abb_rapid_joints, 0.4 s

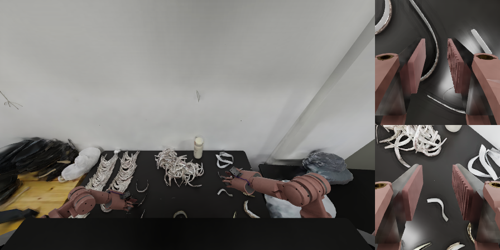R joints -107 101 80 -145 -1 90 -24, 366 -191 278, 55 25 -80, 61 -77 18, 29. L joints -65 -90 113 -112 -11 62 26, 315 302 57, 19 -38 -91, -84 -54 5, 22. Torso joints 270. Base. Camera 56 0 884, 75 0 -66, 0 -100 0
T_ROB_R: MoveAbsJ [-106.8,100.9,80.3,-145.3,-0.5,89.9,-23.6], vmax, fine, tool0;
T_ROB_R: g_MoveTo 29.0;
T_ROB_L: MoveAbsJ [-64.7,-89.6,113.0,-112.3,-11.3,61.7,25.9], vmax, fine, tool0;
T_ROB_L: g_MoveTo 21.5;
Set_torso [269.9];
Set_base [0.0,0.0,0.0];

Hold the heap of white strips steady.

T_ROB_R: g_MoveTo 29.8;
T_ROB_L: MoveAbsJ [-72.5,-102.3,119.8,-121.3,8.9,87.8,6.6], vmax, fine, tool0;
T_ROB_L: g_MoveTo 22.4;
Set_base [0.0,0.0,0.1];
